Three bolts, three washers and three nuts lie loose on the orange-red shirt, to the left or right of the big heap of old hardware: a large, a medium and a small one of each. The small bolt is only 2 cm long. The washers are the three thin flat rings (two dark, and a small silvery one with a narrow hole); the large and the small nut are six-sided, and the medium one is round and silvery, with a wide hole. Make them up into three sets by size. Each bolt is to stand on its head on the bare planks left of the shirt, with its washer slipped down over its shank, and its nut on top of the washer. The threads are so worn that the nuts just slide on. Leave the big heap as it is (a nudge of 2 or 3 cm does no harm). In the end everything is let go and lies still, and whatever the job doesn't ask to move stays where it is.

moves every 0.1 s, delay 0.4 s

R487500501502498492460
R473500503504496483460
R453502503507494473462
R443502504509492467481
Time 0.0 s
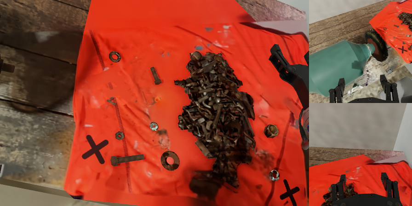C556 R627636365496525597600499504072e626663234 L458608301539558571588499452073e443609188

R435504504510490465492
R436502504512489465500
R436503503514488466500
R438504502516488467500
R441506501518486469500
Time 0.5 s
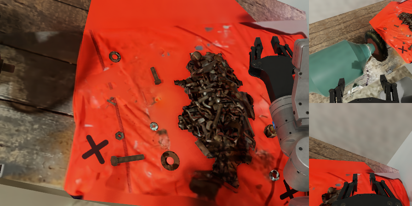C556 R609635368497516599590458510025e633661234 L458608301539558571588499452073e443609188

R443506500518485470500
R449507499519484471500
R451506497520482472500
R458509496520482473500
R460509495520481475500
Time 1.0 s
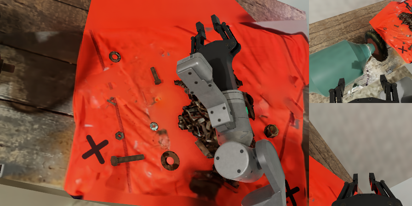C556 R578636370479496598548412506024e642655243 L458608301539558571588499452073e443609188

R467510492520479476500
R472510490521477477500
R480512488520476478500
R484512486519476478500
R490512484518476478500
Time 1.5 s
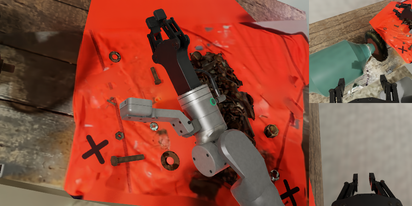C556 R556639368447483583507401484024e646647253 L458608301539558571588499452073e443609188

R493512482517476477500
R499513480516476476500
R502512478516476475500
R506512477516477474500
R508511475516477474500
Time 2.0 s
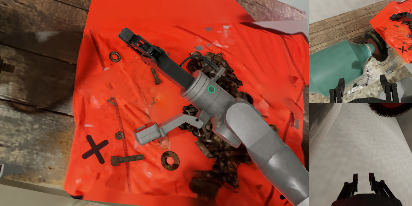C556 R543646358409493541483417446024e649633266 L458608301539558571588499452073e443609188

R512512473516477474500
R514512472516478474500
R515512469517477475500
R517512468518476475500
R521513468519476476500
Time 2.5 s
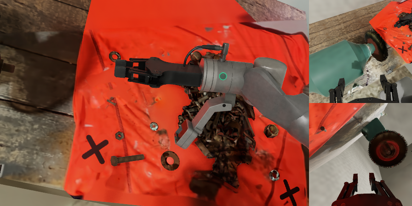C556 R544654344405532502479445419024e650616277 L458608301539558571588499452073e443609188

R522513466520476478500
R524515465521475480500
R525515464521474480500
R517520472515481485500
R508524481509489491500e495482502
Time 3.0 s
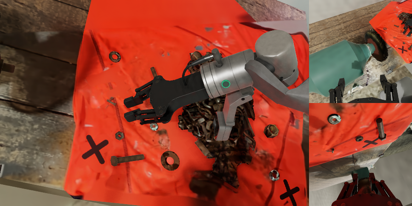C556 R553662328434573484499478402024e650599281 L458608301539558571588499452073e443609188

R504517490504495496500e495488502
R502505496501498498500
hold
hold
hold
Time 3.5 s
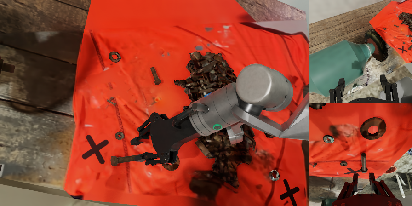C556 R561672315460591489527500404024e651588280 L458608301539558571588499452073e443609188

R500503501
R501506501
R501508501500501500500
R501508500e496492501
R501508500e495489502
R502507502
R501505501
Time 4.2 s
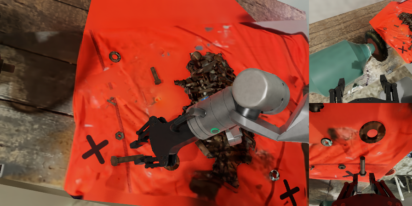C556 R561674315461591489527500404024e651587281 L458608301539558571588499452072e443609188

R500506500
R500508499
R500507499e496495502
R500505499e495492502
R501503501
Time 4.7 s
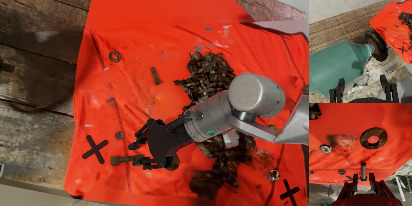C556 R561677315461591490527500404024e649585281 L458608301539558571588499452072e443609188

R501503501
R500503501
R500503500
R500504499
R500504499
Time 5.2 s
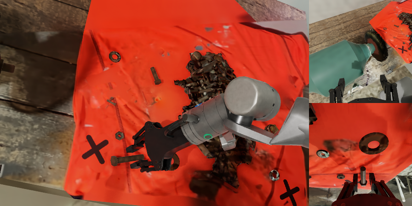C556 R561679315461591489527500404024e648584282 L458608301539558571588499452072e443609188

R500505499e496496501
R500505500e496496501
R500500500
hold
hold
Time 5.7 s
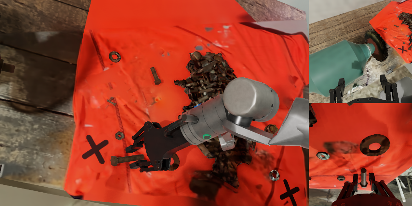C556 R561680315460591489527500404024e648584282 L458608301539558571588499452072e443609188

hold
R500501500
hold
hold
hold
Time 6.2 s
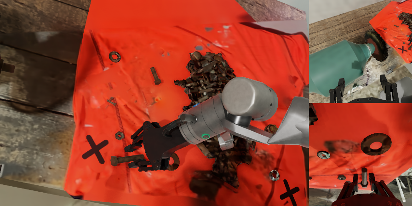C556 R561680315461591489527500404023e647583282 L458608301539558571588499452072e443609188

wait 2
R500500498
R499499497500500501500
R499501497500500501494
R499502498500500501494
R499502499500501500488
R500501499500501500490
R500501499500500500491
R499500499500500500494
R500500499500500500495
R500500499500500500495
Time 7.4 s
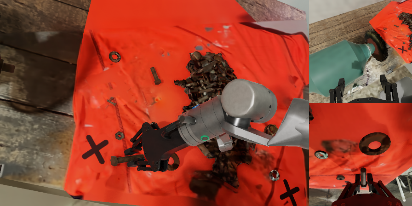C556 R560681315460591490526501404013e647583282 L458608301539558571588499452072e443609188

R497488500498502502504
R494476501497504503500
R480471508491513511500
R468474512485521517500
R466482516481525519500
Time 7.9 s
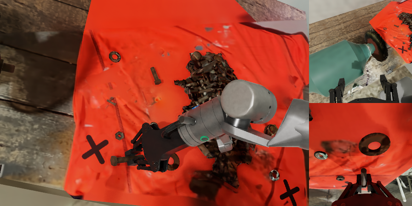C556 R560680314460591489526500403010e647584282 L458608301539558571588499452072e443609188

R464484516480525519500
R465486516479525519500
R466487515478525519500
R470489516477525519500
R471490515477524518500
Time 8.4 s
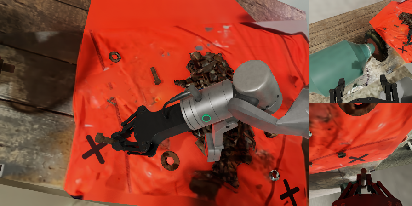C556 R547669318435575485498480402010e649590281 L458608301539558571588499452072e443609188

R474493515477524518500
R475494514478524519500
R479497512478524519500
R481498510477523519500
R484499510476523519500
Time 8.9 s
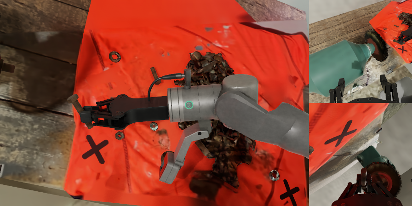C556 R531662326410543497473439425010e650607279 L458608301539558571588499452072e443609188

R485500509476524518500
R487500507475523517500
R489500506474521517500
R492500506473520517500
R493501506471519516500e485533478
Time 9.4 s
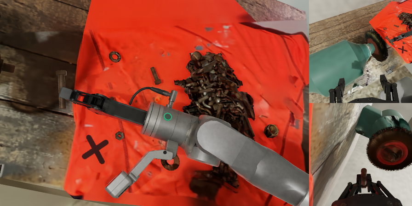C556 R522661334405515528476408468011e649626273 L458608301539558571588499452072e443609188

R494501507470517516500
R495499508469516516500
R497500508469515515500
R497499507469513516500
R499500508468511517500
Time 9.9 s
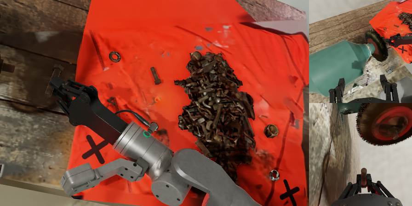C556 R518662339419509557503402520011e643641263 L458608301539558571588499452072e443609188

R500500509468510517500
R501500509468510517500
R501500508468509518500
R502500509469507519500
R503502510469507518500
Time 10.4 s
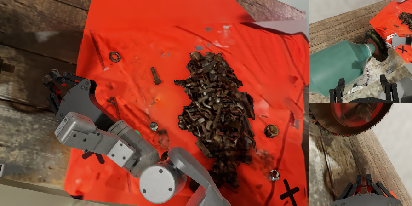C556 R518664342429523567539434564011e634652256 L458608301539558571588499452072e443609188

R503511508478506513500
R501518505487503508500
R501516502493501503500
R501505503
R500498502
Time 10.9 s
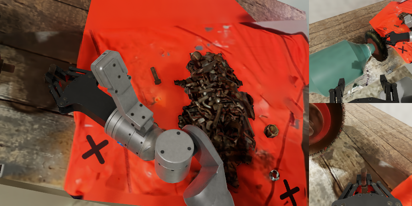C556 R518666346428535560561490578011e624657251 L458608301539558571588499452072e443609188

R500499501
R500498501
R500498501
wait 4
R500502501
R500504501
R500505500
R500504499
R500504499
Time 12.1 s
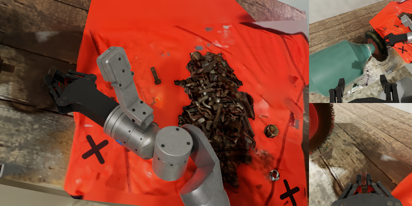C556 R518671346427536559563500578011e622658249 L458608301539558571588499452072e443609188

R500505499
R500506499e506497504
R500506499e507497504
R502505501
R501504500
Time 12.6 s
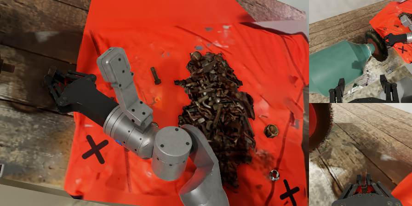C556 R519672347427536559563500578011e622658249 L458608301539558571588499452072e443609188

R501505500
R502506500
R502507500
R502508500
R502509499
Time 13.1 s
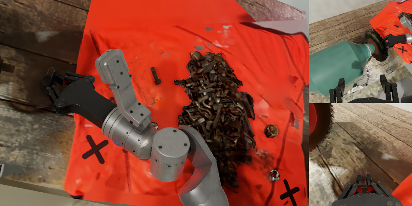C556 R518673346427535559563501578011e623657250 L458608301539558571588499452072e443609188

R502510499e506497503
R500500500500500500500
R500500500
hold
hold
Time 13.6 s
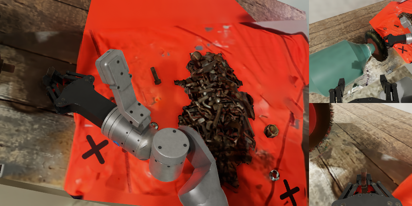C556 R518673347427534559563501578011e623657250 L458608301539558571588499452072e443609188

R500501500500500500514
R500501500500500500513
R501501500500500500511
hold
hold
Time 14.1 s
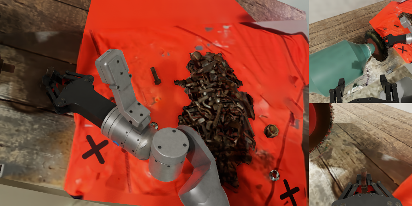C556 R518673347427534559563501578012e624657251 L458608301539558571588499452072e443609188

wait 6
R506496495
R513491490
R524491491496496493494
R532494495493492487494
R542491503492487481493
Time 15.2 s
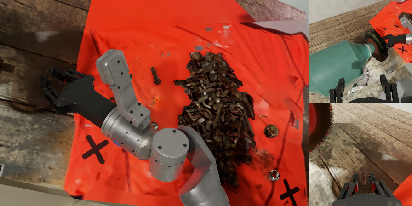C556 R518673346427534559563501578023e626656252 L458608301539558571588499452072e443609188

R548493505489484476500
R551493508489488472500
R549493508489492470500
R530502506493496478500
R517511510498499486500
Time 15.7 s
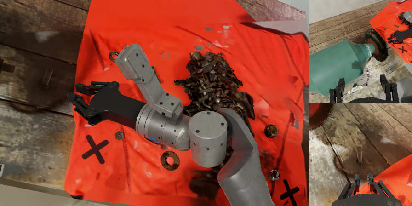C556 R530672341427553544553502585017e636651257 L458608301539558571588499452072e443609188

R505513502498499494500
R500504501
hold
R498499500
R499499500
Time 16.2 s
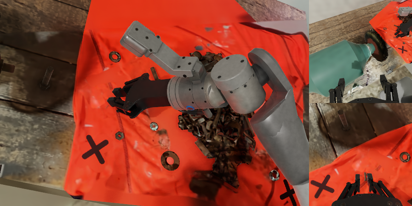C556 R549675342451584522541500591016e642628275 L458608301539558571588499452072e443609188

R499499500
R499499500
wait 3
R500502500
R500505501500498500500
R500508502
R501509503500499500500
R501505501
R501506500e503495502
R501507500e503495502
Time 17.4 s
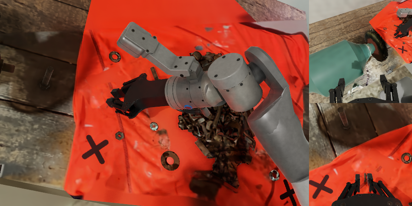C556 R549677342451585521539500592016e641627276 L458608301539558571588499452072e443609188

R504507502
R503505501
R502504501
R502505500
R502505500
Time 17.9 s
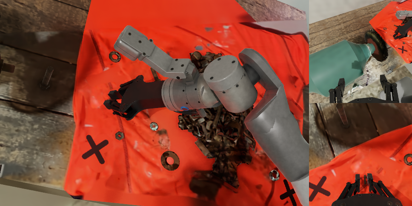C556 R549679343450584520538500593016e642626277 L458608301539558571588499452072e443609188

R502506500
R500500500
R500500500500500500500
hold
hold
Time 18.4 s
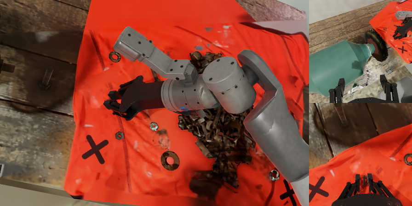C556 R549680343450584520538500593015e642626277 L458608301539558571588499452072e443609188

R501502500
R501502500
R501502500
R501502500
hold
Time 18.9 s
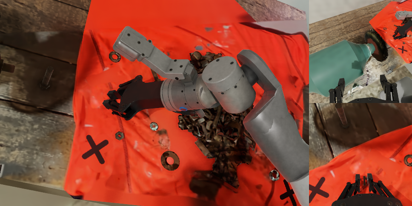C556 R548680343450584520538500593015e641626277 L458608301539558571588499452072e443609188

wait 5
R504501501
R506500501499501499500
R505502500499501498495
R502504500500501499495
R501503501500500499495
R500503500500500499495e501496502
R501502500500500499495
R502502501500500499495
R503501501
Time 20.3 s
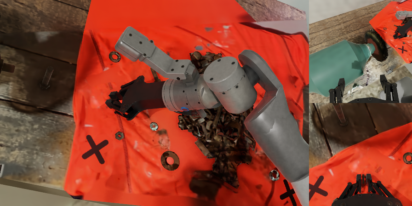C556 R549680343451584521538500592011e642626277 L458608301539558571588499452072e443609188

R502501501
hold
R501501500500501500508
hold
hold
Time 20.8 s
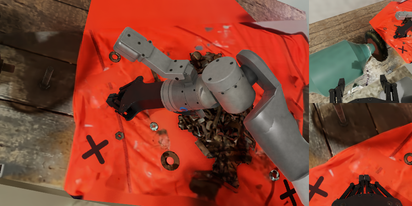C556 R549681343451585520538500592003e642625277 L458608301539558571588499452072e443609188

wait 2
R504495494500495500500
R507489489500489500500
R512489480500479500500
R515492472501470500500
R521497469501467499500
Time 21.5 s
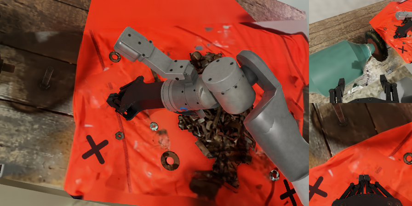C556 R550681343451585520538500593003e643624277 L458608301539558571588499452072e443609188

R522497469501467499500
R522497469501467500500
R521497469501467500500
R520498469500467500500
R520497469500467500500e496480507
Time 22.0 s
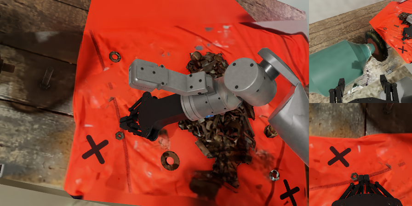C556 R556679328447585495493501600003e650614278 L458608301539558571588499452072e443609188

R514499475501474500500e495480507
R512501481501480499500
R505504488500488500500
R500507495500495500500
R499505498500498500514e495486505
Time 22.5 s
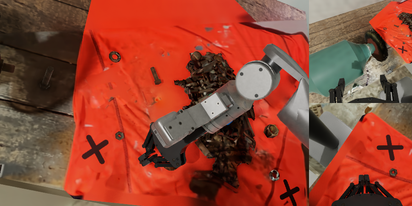C556 R566679313456584469443500582003e651607279 L458608301539558571588499452072e443609188

R497501498500499500512e495480506
R501500500501499499509
R502500498
R501500498505499495500e497480503
R501499499510499490500e494470504
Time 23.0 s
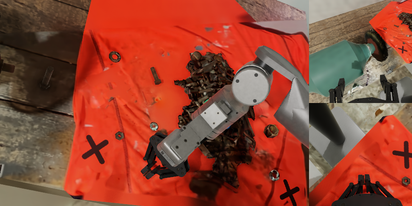C556 R568681308462584462429500571005e650603281 L458608301539558571588499452072e443609188

R502499499517498483500
R502499499522498479500
R500498498525497478500
R499498497525496477500e460461510
R497496497525496477500e446462510
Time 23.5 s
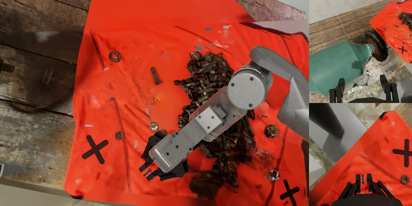C556 R569680308468589468430500571014e648594282 L458608301539558571588499452072e443609188

R499495499525496476500
R498496498520497481500
R498497496515497486500
R499498498507498493500
R498499497502498498500
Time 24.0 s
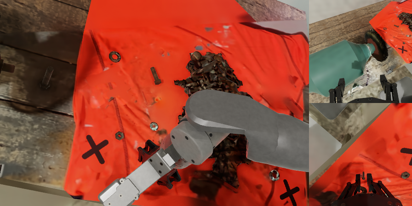C556 R571681310513598512430500572014e632577287 L458608301539558571588499452072e443609188

hold
R499499498
R499499499
R498499499
hold
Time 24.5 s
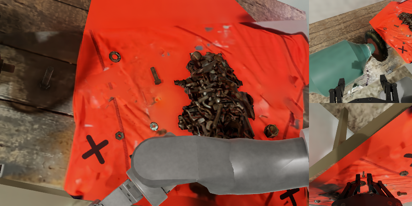C556 R571680310529591529429500570014e616572289 L458608301539558571588499452072e443609188

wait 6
R501502500499502499500
R501504501499504499500
R501505501500503500500
R502505500
R502505499
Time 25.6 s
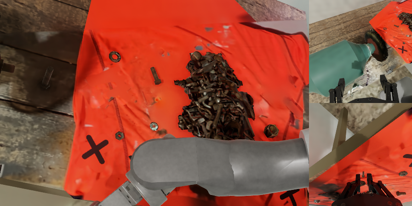C556 R570680309529591529429500570014e616572289 L458608301539558571588499452072e443609188

R502504499e496498499
R500500500
hold
hold
hold
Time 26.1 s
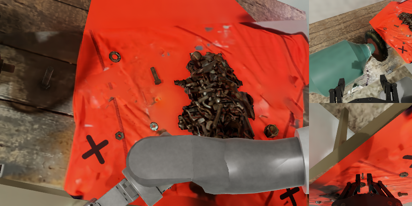C556 R570681310529591528431500572014e615573289 L458608301539558571588499452072e443609188

R501501500
R501502500
R501502500
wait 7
R502501500
R504501500
R504502501500501501495
R504504501500501501495
R503504500500500500495
R501503499500499500495
R500502500500499500495
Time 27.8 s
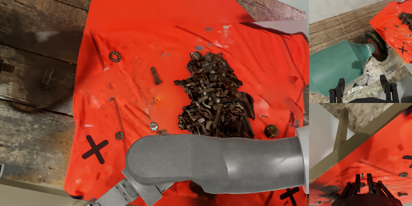C556 R570681310529591528431500572013e614572289 L458608301539558571588499452072e443609188

hold
hold
hold
hold
R500501499500500500508
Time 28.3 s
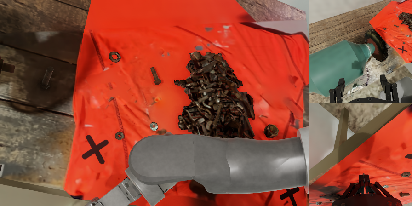C556 R571681310529591528431500572003e616572288 L458608301539558571588499452072e443609188

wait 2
R497491500498500502500
R495480501497501504500
R484481506491504515500
R474489508485506523500
R470495512483509528500
R467497512483509530500
R467498512484511531500
R467499512485513531500
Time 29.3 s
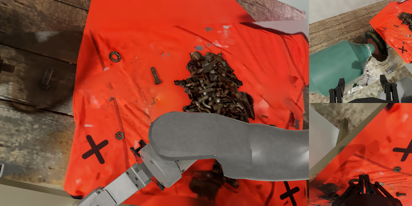C556 R568676310521595522432499573003e621571288 L458608301539558571588499452072e443609188

R467500512487514530500
R467500512487516529500
R466500511488518529500
R467501511490521528500
R470502509491523525500
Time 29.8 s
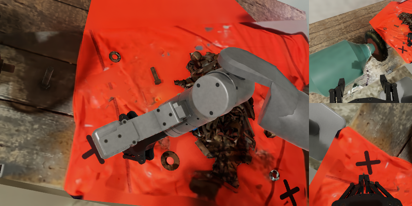C556 R549674317465593495451486586003e641589285 L458608301539558571588499452072e443609188

R471502507491524524500
R474501504493526523500
R479501502494527521500e508552470
R483501499495527519500e504551468
R485502499495528519500
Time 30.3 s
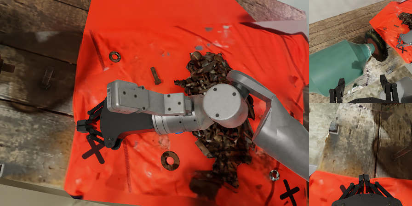C556 R532673324424564505493485599003e649611279 L458608301539558571588499452072e443609188

R490512497496519513500
R492520494497510508500
R497514499499504503500
R500507498
hold
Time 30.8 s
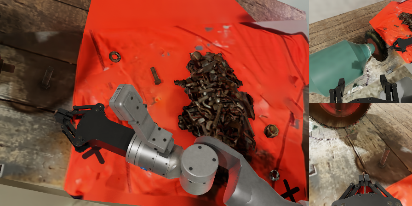C556 R523674328417537542543496590003e650633266 L458608301539558571588499452072e443609188

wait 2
R500501501
R500503501
R500504501
R500504499
R500504498
R500504498
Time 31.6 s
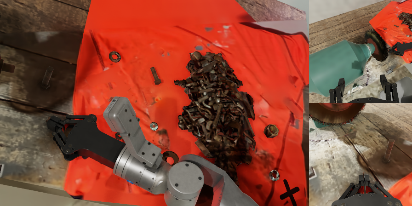C556 R521678328418534546549500587003e648639263 L458608301539558571588499452072e443609188

R499504499
R500504499
R500500500
hold
hold
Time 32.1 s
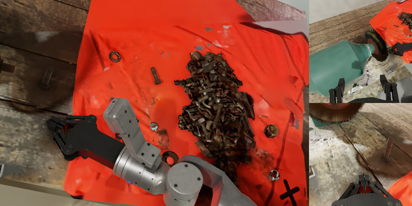C556 R521679328418533546549499587003e648639263 L458608301539558571588499452072e443609188

hold
R500500500500500501514
R500500500500500501512
R500501500500500500509
hold
